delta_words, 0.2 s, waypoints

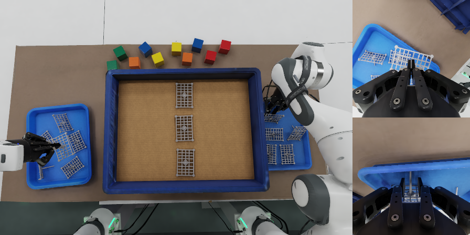R 472 847 122, -6 80 -60, 100 1 -9, 29. L -444 641 -30, 21 97 8, 64 -7 -76, 4. Camera 868, 0 99 12, 100 0 0

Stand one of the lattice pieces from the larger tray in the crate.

R left 2 up 2 near 7 tipaway 0 open 1 L right 56 up 67 away 33 cw 5 tipleft 1 close 4
